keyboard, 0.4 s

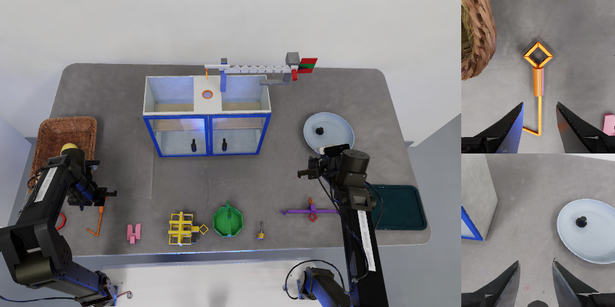R 296 786 354, -11 67 74, 98 -3 18, 30. L -386 940 248, 1 100 -10, 100 -1 0, 30. Camera 1002, 4 91 42, 100 -5 0

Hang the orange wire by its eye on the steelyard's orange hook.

R> a20 r25 s38 i1 q4 j1 L> x1
